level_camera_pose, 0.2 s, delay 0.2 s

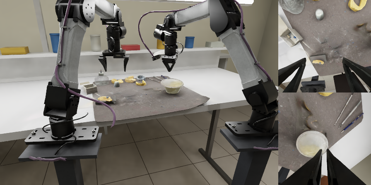R 165 216 889, 9 96 28, 33 -29 90, 11. L -116 200 815, 1 100 8, 100 0 -2, 88. Camera 337, 0 37 93, 100 0 0
R541554472509596528533471590011 L471550454501600508600500498088

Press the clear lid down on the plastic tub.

R544564468500600500544500590010 L471550454501600508600499498090
